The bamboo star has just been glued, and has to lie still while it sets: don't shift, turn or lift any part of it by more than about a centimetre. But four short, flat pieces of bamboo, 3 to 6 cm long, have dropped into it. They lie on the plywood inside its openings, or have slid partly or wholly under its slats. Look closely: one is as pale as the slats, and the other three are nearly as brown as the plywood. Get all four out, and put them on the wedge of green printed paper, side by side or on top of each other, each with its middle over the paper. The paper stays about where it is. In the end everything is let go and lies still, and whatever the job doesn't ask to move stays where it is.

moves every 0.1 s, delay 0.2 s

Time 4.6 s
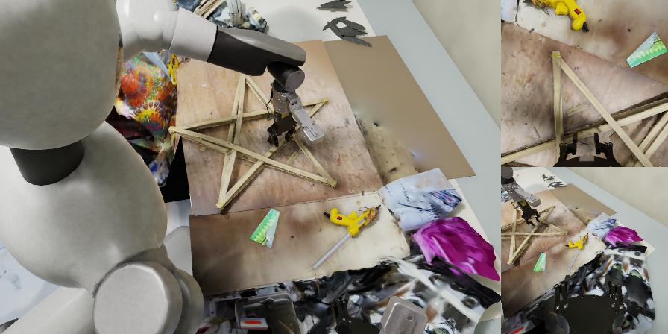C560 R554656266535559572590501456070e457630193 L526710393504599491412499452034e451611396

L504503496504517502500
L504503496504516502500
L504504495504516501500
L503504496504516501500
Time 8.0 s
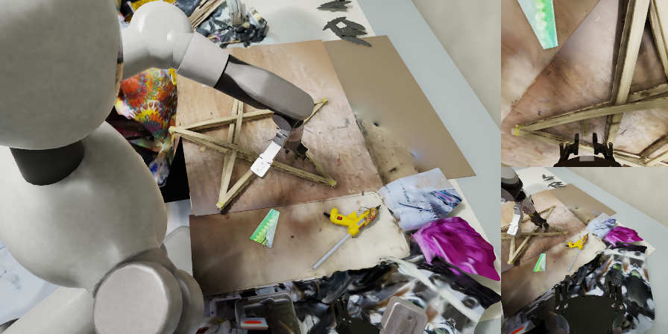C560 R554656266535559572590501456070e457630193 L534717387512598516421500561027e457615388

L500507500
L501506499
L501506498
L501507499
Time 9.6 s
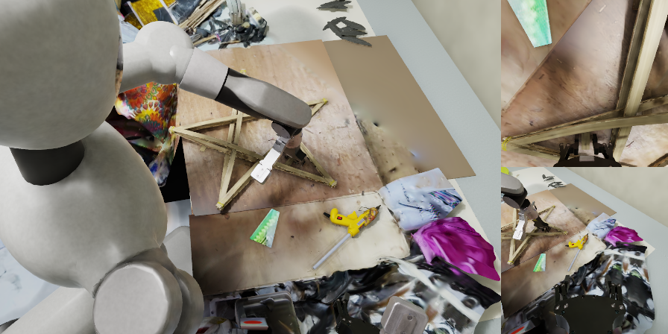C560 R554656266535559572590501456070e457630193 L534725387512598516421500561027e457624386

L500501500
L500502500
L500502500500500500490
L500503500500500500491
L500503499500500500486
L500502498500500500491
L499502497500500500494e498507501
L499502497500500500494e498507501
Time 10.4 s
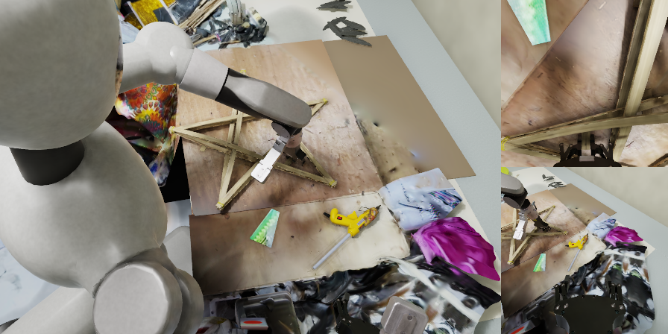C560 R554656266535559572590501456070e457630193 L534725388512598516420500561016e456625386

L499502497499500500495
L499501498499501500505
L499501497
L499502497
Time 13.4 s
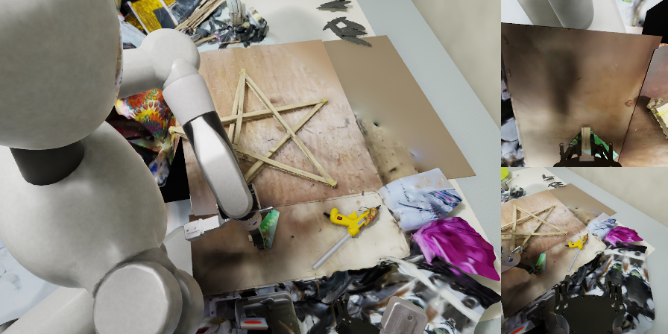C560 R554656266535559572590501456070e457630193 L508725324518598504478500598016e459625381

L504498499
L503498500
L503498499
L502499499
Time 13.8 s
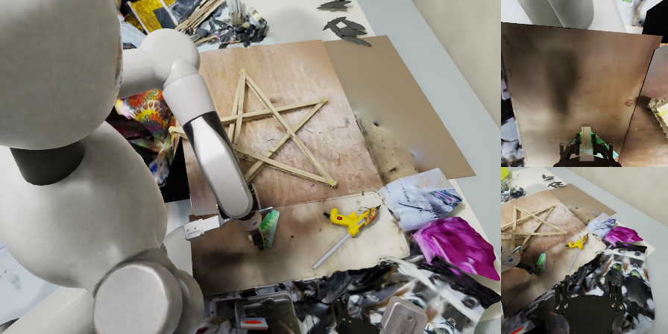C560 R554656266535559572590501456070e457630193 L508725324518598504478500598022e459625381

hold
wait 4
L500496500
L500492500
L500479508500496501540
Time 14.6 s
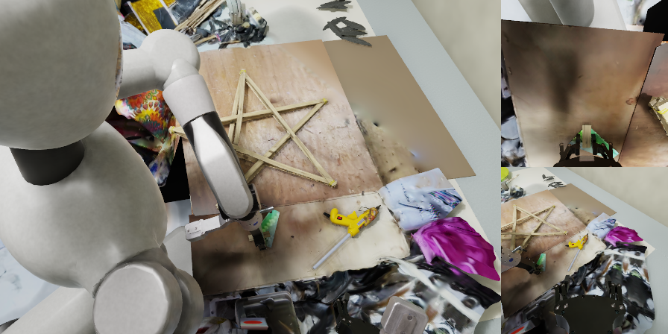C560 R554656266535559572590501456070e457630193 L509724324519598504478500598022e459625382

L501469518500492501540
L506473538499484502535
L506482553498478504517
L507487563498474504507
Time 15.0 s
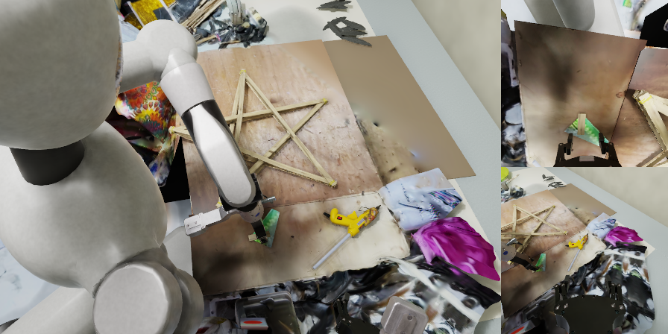C560 R554656266535559572590501456070e457630193 L509716328516598506469500595057e458621386

L507487564498473503500
L506488564498473503500e483480522
L506488563497473503500e485477518
L508487567498473503500
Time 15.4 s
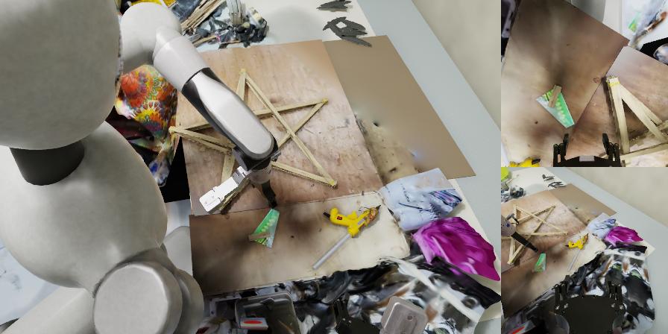C560 R554656266535559572590501456070e457630193 L510710351508600506437500578068e450618396

L506488566497472503500
L506492560497474502500
L506496555497477501500e493489506
L502508535498485501500e500492501
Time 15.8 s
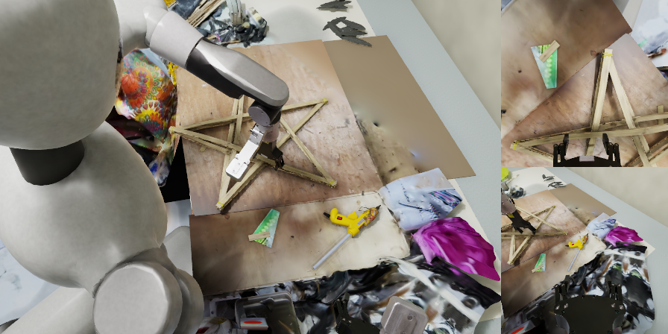C560 R554656266535559572590501456070e457630193 L513706376501600503413499548068e444613402

L501515524501493500500
L499518507
L499516502
L499509500e505498496
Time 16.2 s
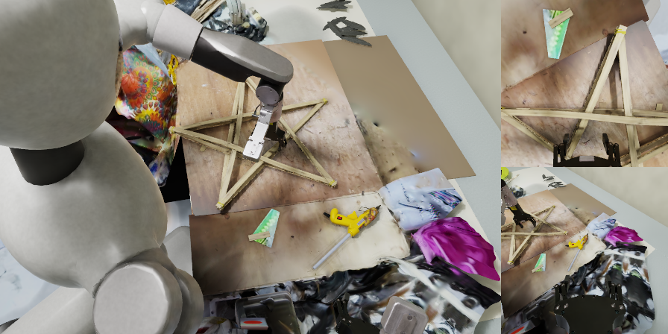C560 R554656266535559572590501456070e457630193 L514709389500600500405500531068e443611403

L499504500e504495497
L500499502
hold
hold
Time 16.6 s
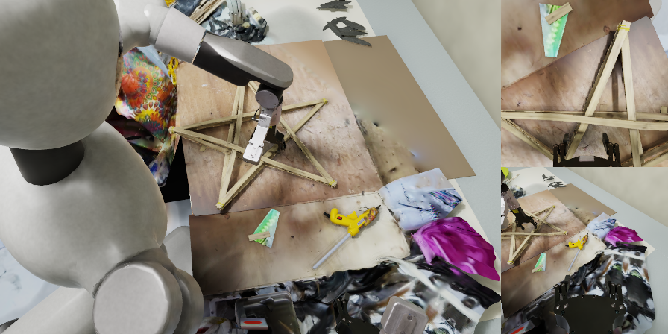C560 R554656266535559572590501456070e457630193 L514712389500600500405500531068e444612402

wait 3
L499510500499500499500
L498520500499500497500
L496527501
L496528501
L498521500
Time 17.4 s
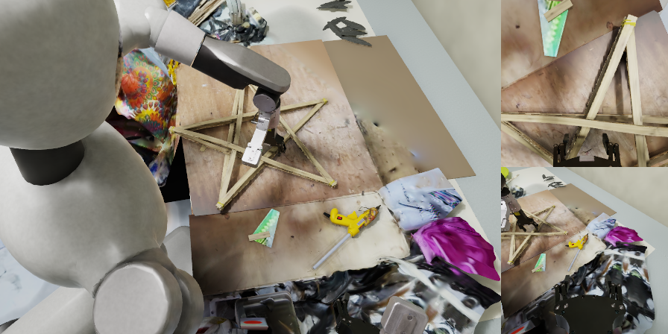C560 R554656266535559572590501456070e457630193 L514718389503600499405503531068e444615402

L499513500
L499507501
L498505501
L500503504500504501500
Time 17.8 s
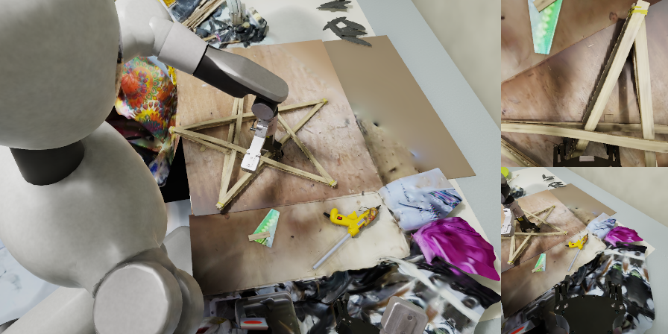C560 R554656266535559572590501456070e457630193 L514724389503600499405503531068e445618401

L502502507500508501500
L504501510501509500500
L504501510501509500500
L505501511501508500500
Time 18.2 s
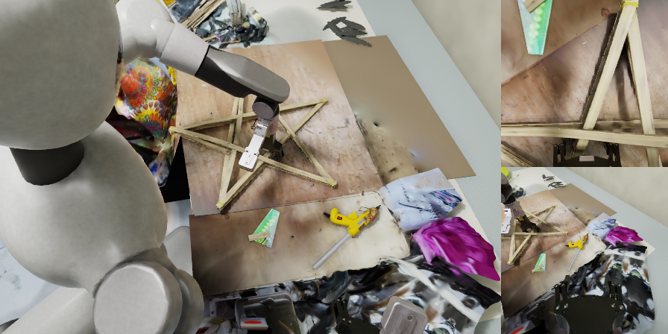C560 R554656266535559572590501456070e457630193 L514725390502600498408502539069e446619400

L505502512501508500500
L504502510500509500500
L504502509500509500500
L504501509500509500500
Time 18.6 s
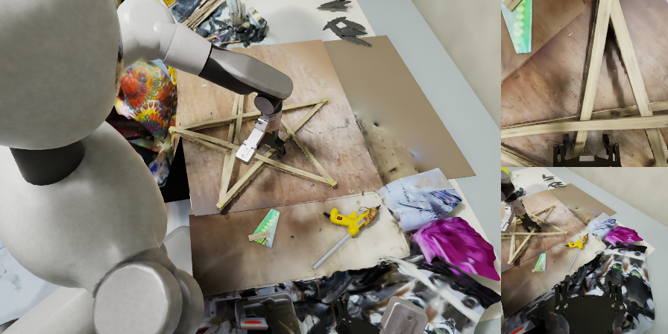C560 R554656266535559572590501456070e457630193 L516725394502600499414502551069e447619399

L504501508500509500500
L503497506501505500500
L502492502
L501483501501500501500
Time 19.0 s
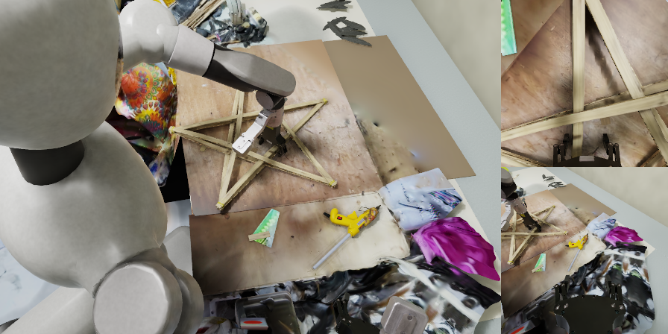C560 R554656266535559572590501456070e457630193 L518725397502600498421503562069e449619397

L501477501e497492505
L496479503500499502469e493493508
L489485504499499503469
L485492505497500502480
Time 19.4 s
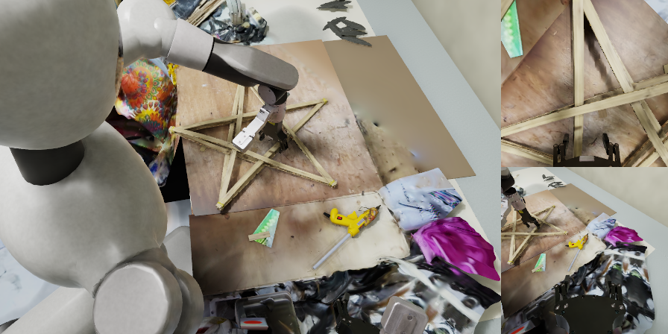C560 R554656266535559572590501456070e457630193 L518718397500600499422500562064e448617399

L484496506497500502495
L485498506498499502500
L492498503
L493499504499500501500
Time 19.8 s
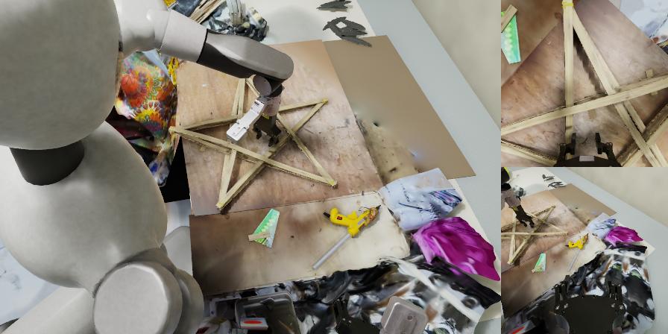C560 R554656266535559572590501456070e457630193 L512715399496600496421499562039e444615402

L492499503498500501500
L491499504e497493503
L492499504499499501500e498492502
L492499505
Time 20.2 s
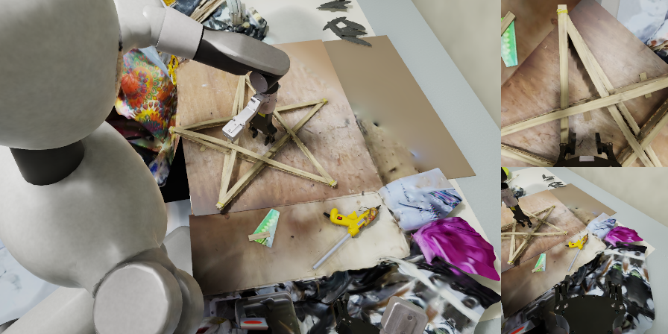C560 R554656266535559572590501456070e457630193 L509715399495600494421500562039e442614404

L492499504499500501500
L494500503
L497500503
L498500502
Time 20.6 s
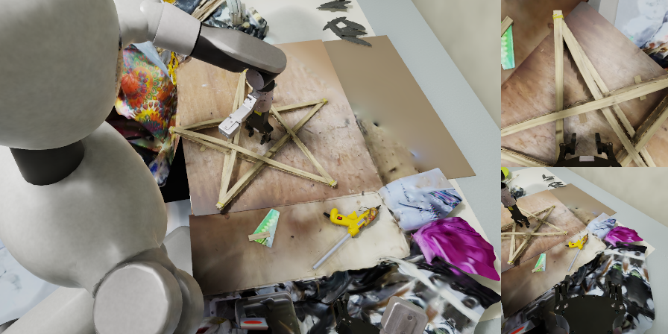C560 R554656266535559572590501456070e457630193 L506715400494600493421500562039e441612405

L499500502
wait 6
L505500493501493499530
L510501485503486498530
L512500478503486498520
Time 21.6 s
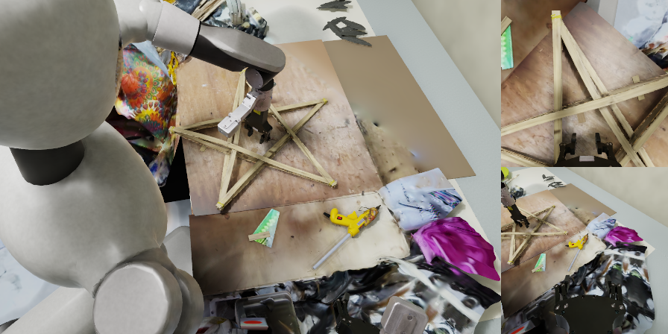C560 R554656266535559572590501456070e457630193 L506715400494600493420500559044e441612405

L512499476503487498505
L513499477503486498500
L513500477503486498500
L507508483502493498500
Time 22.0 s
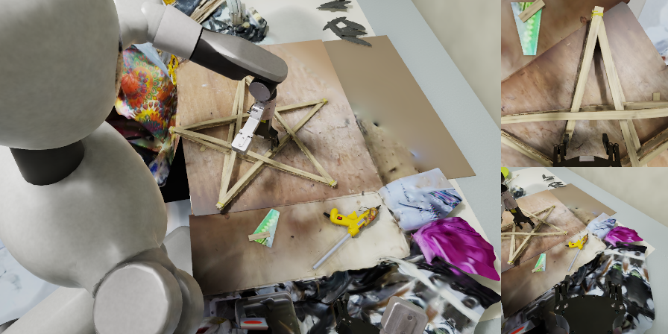C560 R554656266535559572590501456070e457630193 L511715393499600498407500537068e443612403

L502516490e508505493
L499520496e507507493
L500520498
L499515498
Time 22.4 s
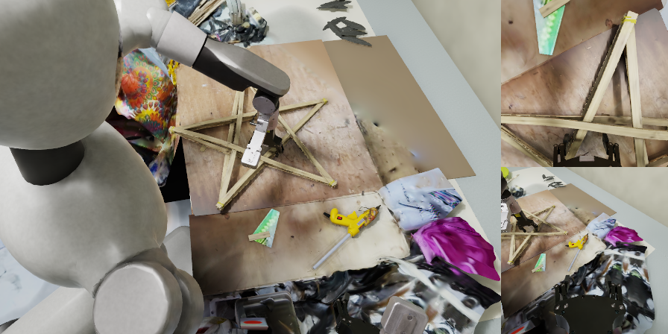C560 R554656266535559572590501456070e457630193 L513719390501600500405501531068e445613401

L499510497
L500506498
L499505498
L502502502500506501500
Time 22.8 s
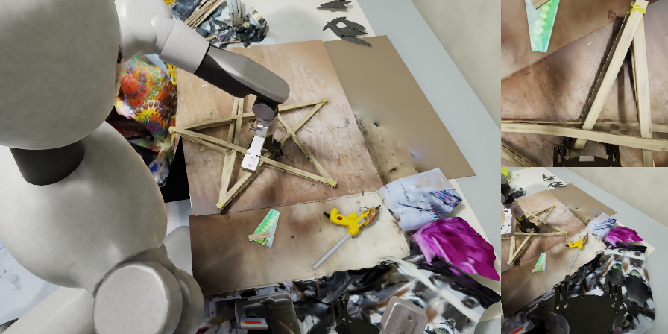C560 R554656266535559572590501456070e457630193 L513724390501600500405501531068e446616400

L506501507500511501500
L508501511500512500500
L507501510500512500500
L507501510500513500500
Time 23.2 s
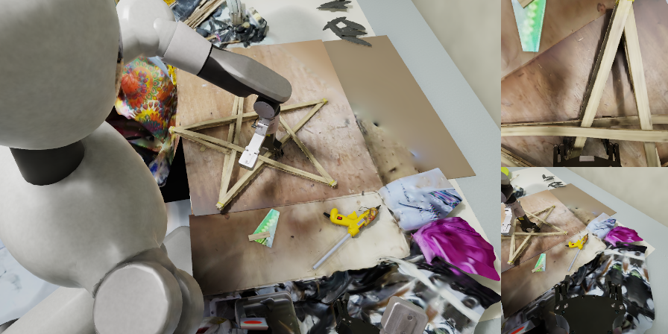C560 R554656266535559572590501456070e457630193 L514725392500600500409500541068e448617399

L507501509500513500500
L507501510500512500500e503509496
L507501509500512500500e503510495
L506497503499506499500
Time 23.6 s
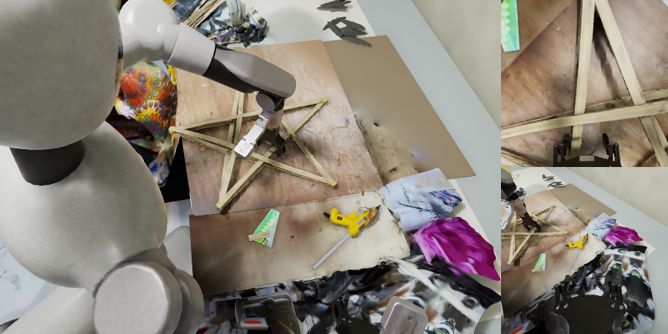C560 R554656266535559572590501456070e457630193 L517725397500600500418500558068e449618397

L504493499
L503484497
L502477498500500500500
L497478501500498500476
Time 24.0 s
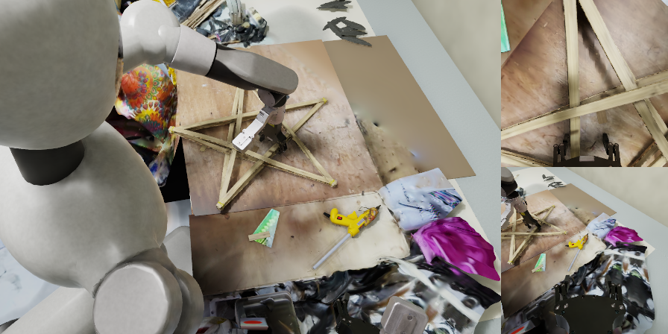C560 R554656266535559572590501456070e457630193 L518723399500600500423500564068e450619396

L491483502500495500476
L486491504500493500484
L486495504500493500500
L486497503500494500500
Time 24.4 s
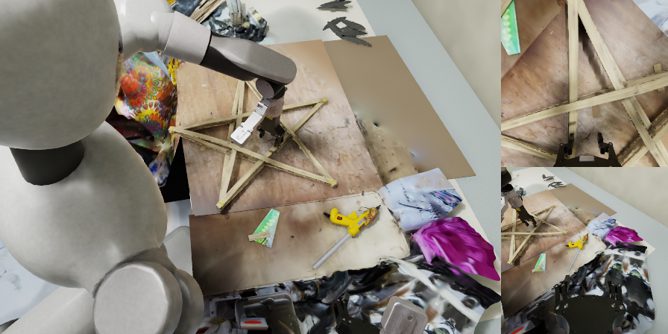C560 R554656266535559572590501456070e457630193 L515716400500600500420499560047e447614400

L493498501500497500500
L494499501499497500500
L493499500499497500500
L492499501500497500500
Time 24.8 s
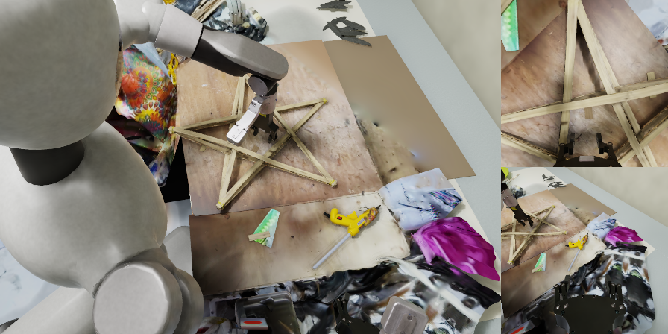C560 R554656266535559572590501456070e457630193 L511715402500600500416499554045e442612404

L493499501500497500500
L493499501500497500500
L493499502500497500500
L495499500
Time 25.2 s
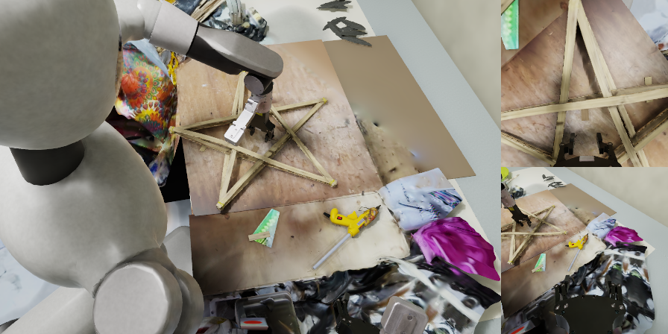C560 R554656266535559572590501456070e457630193 L508715403500600500413500550045e440611406

L497499500
hold
hold
hold
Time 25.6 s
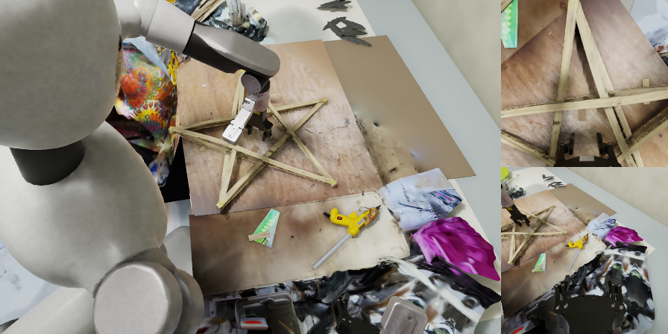C560 R554656266535559572590501456070e457630193 L507715403500600500412500548045e438610407

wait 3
L499501497500492500491
L499501495500485500491
L499502492499484500494
L498502492499484500500
L498502492500484500500
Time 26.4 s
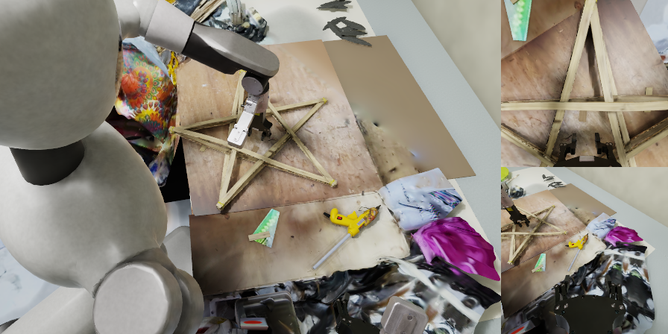C560 R554656266535559572590501456070e457630193 L506715402500600500406499534037e438610407

L499502492500484500500
L499508493499490500500
L499514496499495500500e504504497
L500518498e506505496
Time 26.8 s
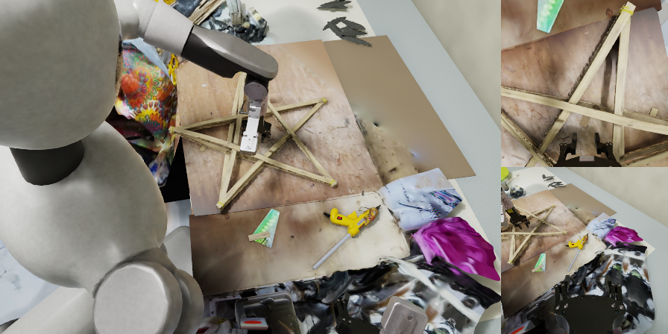C560 R554656266535559572590501456070e457630193 L505716399499600500401499512036e437612407

L501519500
L501515499
L500510499
L501506499
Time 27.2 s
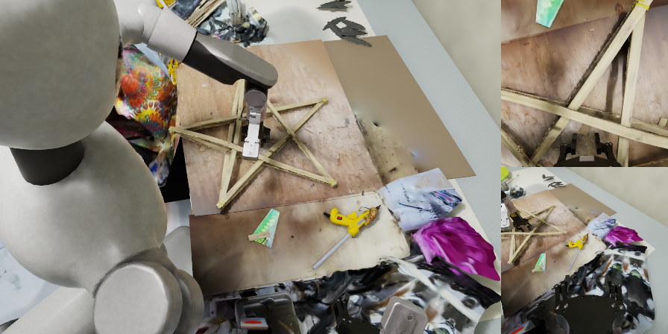C560 R554656266535559572590501456070e457630193 L505723399499600500400499509036e439614406

L501505499
L501503499500501499491
L501503499500501499491
L500503499500500500486
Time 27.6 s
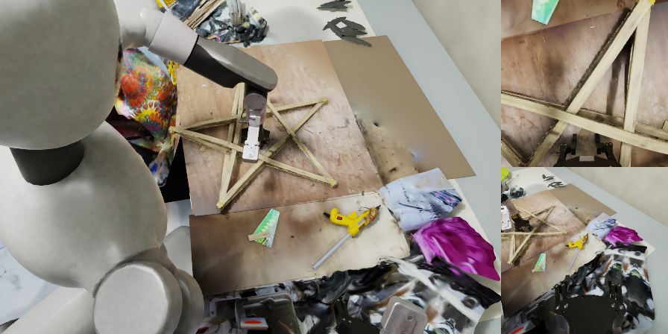C560 R554656266535559572590501456070e457630193 L505725399499600500400500509035e439616406

L500503500500500500491
L501502500500500500487
L501502499500500500491
L501501499500500500493
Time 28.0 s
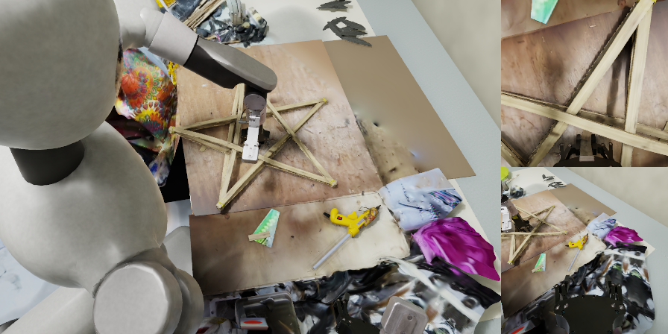C560 R554656266535559572590501456070e457630193 L505725399500600500400500509020e439616406

L500501499500500500493
L500501499500500500493
hold
L500499499
L502499507
L504499514
L504495512
L502491505
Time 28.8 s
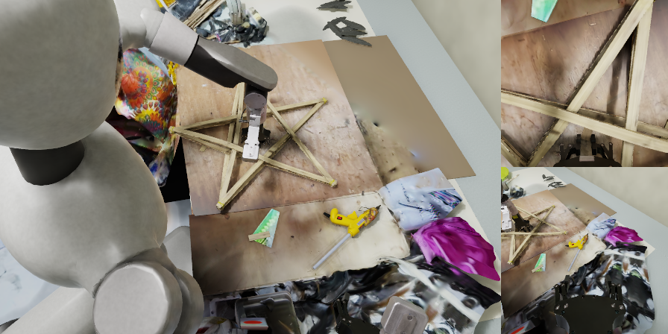C560 R554656266535559572590501456070e457630193 L506725401500600500400500509020e439616406

L502482502
L502475501
L503469501
L502467501
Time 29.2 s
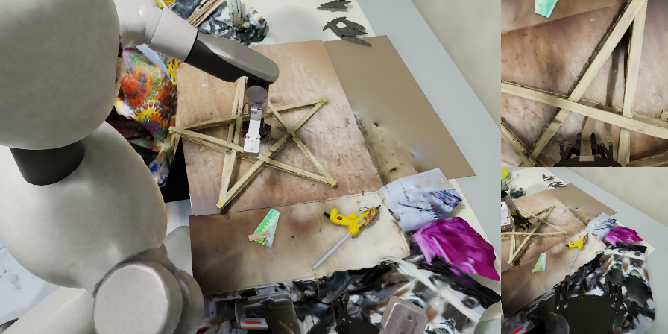C560 R554656266535559572590501456070e457630193 L506721403499600500400499509020e439614406

L502479501
L502492501e501491499
Le502495498
L501498500
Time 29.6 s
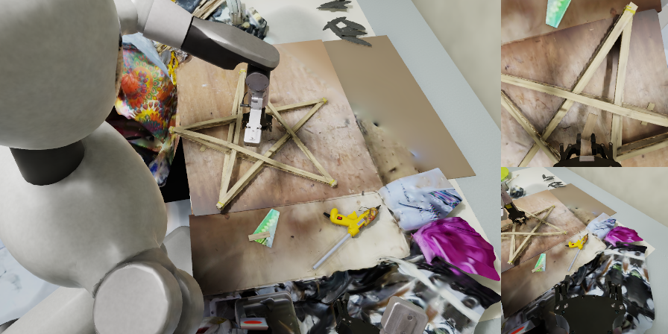C560 R554656266535559572590501456070e457630193 L506712403500600500400500508020e437608408

L501499499
hold
L501499499
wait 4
L501491496500502500490
L502482492
L506486473500509498490
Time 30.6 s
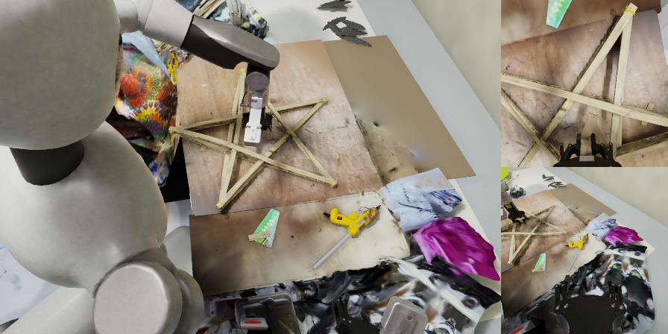C560 R554656266535559572590501456070e457630193 L506711403500600500400500509019e438607407

L509496456499516496490
L510504442499520496490
L511507440499520497490
L511509438498521497490
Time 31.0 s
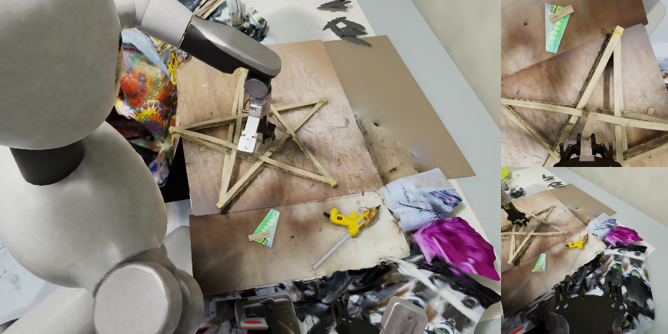C560 R554656266535559572590501456070e457630193 L509707390503600499403503525019e440604406

L511510438498521497490
L510509437498520497490
L510509436497521497490
L509510439497520498490
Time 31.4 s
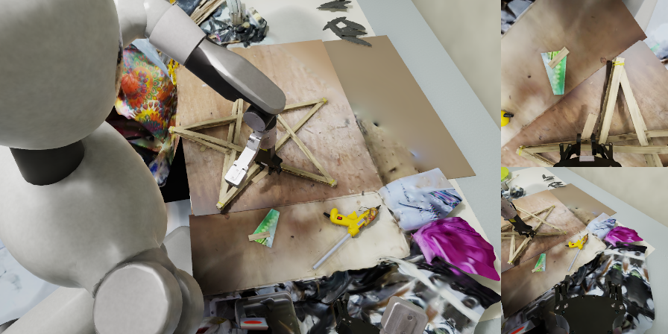C560 R554656266535559572590501456070e457630193 L514711365507600496415508553019e448606399

L510510442498519498490e518524477
L509515455498514498490e512529482
L505521465497509499490
L502521485499504499490
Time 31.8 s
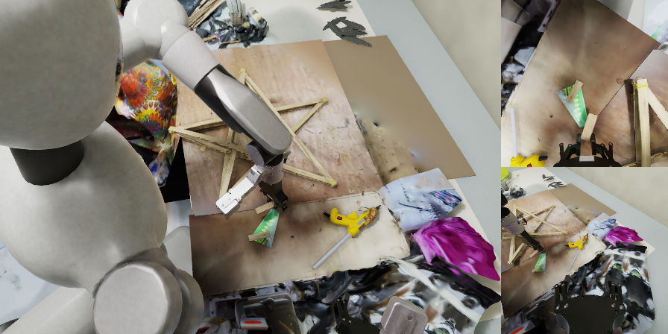C560 R554656266535559572590501456070e457630193 L518715341509599491434513574019e456612390

L500520496
L500515503e496522501
L499510501e494522503
L499505499
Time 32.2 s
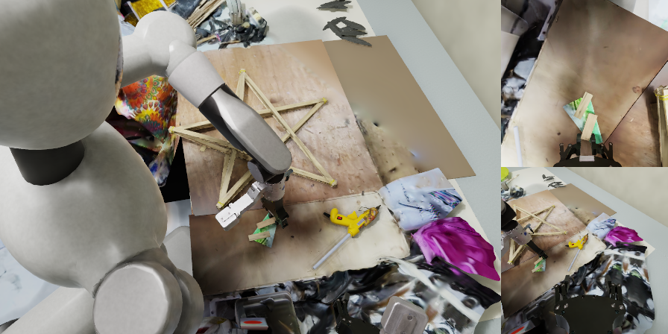C560 R554656266535559572590501456070e457630193 L519722335510599489439514578019e458619385

L500502502
L501501503500500500514
L501501503500500500506
L501501503
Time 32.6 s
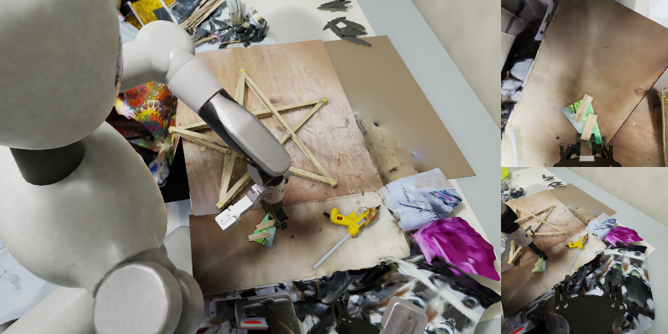C560 R554656266535559572590501456070e457630193 L519724334509599488440515578020e457623386

L501501502
L501501502
hold
hold
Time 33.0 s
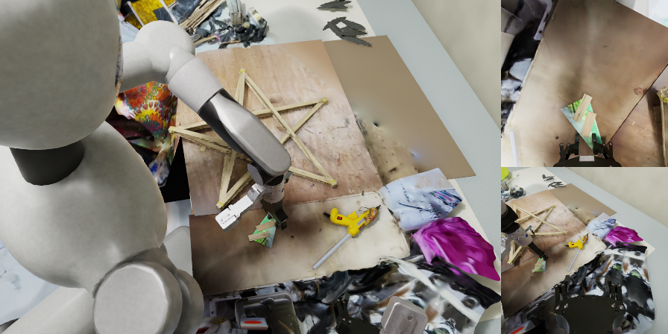C560 R554656266535559572590501456070e457630193 L519724335509599488439515578025e457623386

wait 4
L500496500
L500492500
L499475500
L498461501e494486512
L490464513501497500500e487485521
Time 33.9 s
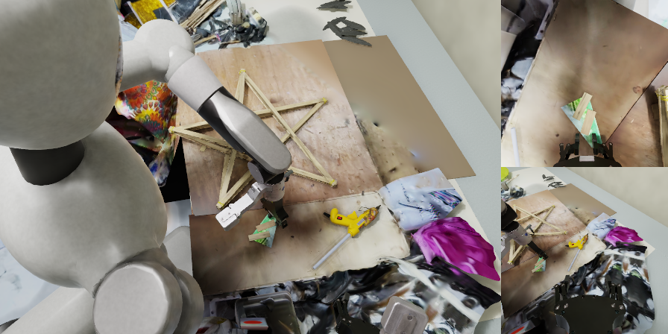C560 R554656266535559572590501456070e457630193 L519721335509599488439515578025e456622387

L480474522501493501500
L468485535502491502500
L461491542502490502500
L456496546502489502500
